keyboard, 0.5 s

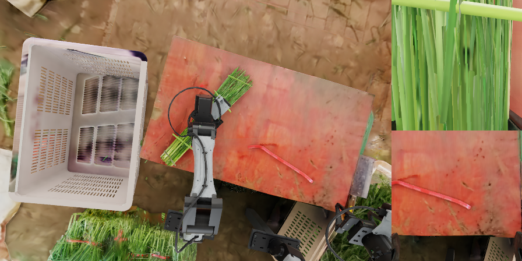R 491 636 -245, 11 87 48, 97 1 -24, 98. L 106 933 46, 26 93 26, 71 -1 -70, 64. Camera 953, 5 100 -2, 100 -5 0

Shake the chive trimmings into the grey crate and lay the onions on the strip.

L> a1 r43 w1 q1 x10
